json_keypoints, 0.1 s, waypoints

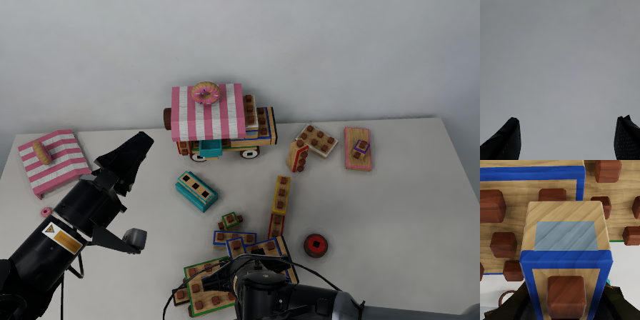R 210 5 147, 49 12 -86, -21 98 1, 31. L 298 140 391, 82 -57 5, 31 38 -87, 56. Camera 14 15 800, 54 -3 -84, -5 -100 0
{"right": {"points": [150.5, -8.7, 250.0, 215.1, -19.9, 146.3, 204.1, 30.2, 146.8]}, "left": {"points": [199.5, 207.5, 384.9, 310.3, 154.3, 357.5, 286.4, 125.0, 423.7]}}

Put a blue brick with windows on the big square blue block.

{"right": {"points": [149.6, -10.1, 251.2, 209.9, -8.3, 146.9, 205.6, 11.2, 146.7]}, "left": {"points": [200.0, 208.1, 385.1, 310.7, 154.6, 357.3, 286.1, 124.7, 424.1]}}
